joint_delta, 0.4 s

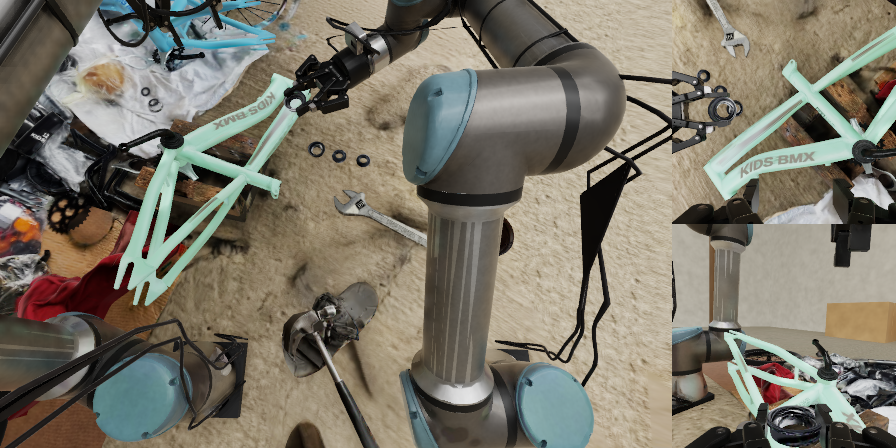R joints 95 -40 58 -27 -31 6, 545 109 213, -58 81 -9, 81 58 3, 43. L joints 70 -85 78 -84 -90 -53, 542 241 382, 0 0 -100, -54 84 0, 64. Camera 86 7 762, 33 2 -94, 2 -100 -1

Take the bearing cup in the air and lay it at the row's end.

R398463668228358587460 L500500501500500500500
